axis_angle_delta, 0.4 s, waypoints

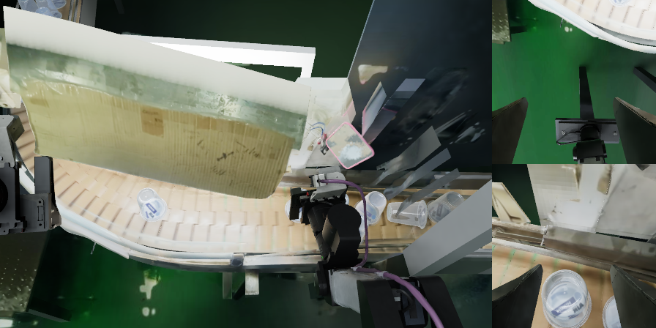R 403 -212 94, 98 10 -19, 10 -99 2, 68. L 274 273 311, 46 2 -89, 0 -100 -2, 87. Camera 45 -46 811, 52 -4 -86, -7 -100 0

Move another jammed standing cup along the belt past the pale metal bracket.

right position: 0.1 0.7 0.6; rotation: 0.16 -0.49 0.85 2.4; gripper: 6.7
left position: 0.0 0.0 0.0
